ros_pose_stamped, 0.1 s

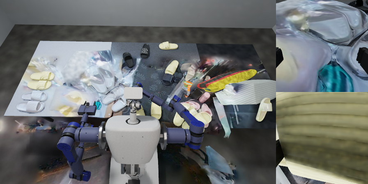R 372 -18 64, -10 -5 -99, -90 -43 11, 68. L 383 437 143, 94 1 -35, 0 -100 -2, 82. Camera -183 -27 1412, 48 0 -88, 1 -100 1
right_pose: {position: {x: 0.3720, y: -0.0181, z: 0.0640}, orientation: {x: 0.846, y: -0.531, z: -0.028, w: 0.047}}
right_gripper: {position: 0.0676}
left_pose: {position: {x: 0.3827, y: 0.4372, z: 0.1426}, orientation: {x: -0.823, y: 0.006, z: -0.568, w: 0.010}}
left_gripper: {position: 0.0820}

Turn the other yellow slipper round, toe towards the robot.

right_pose: {position: {x: 0.3718, y: -0.0189, z: 0.1162}, orientation: {x: 0.845, y: -0.532, z: -0.027, w: 0.046}}
right_gripper: {position: 0.0267}
left_pose: {position: {x: 0.3827, y: 0.4372, z: 0.1427}, orientation: {x: -0.823, y: 0.006, z: -0.568, w: 0.011}}
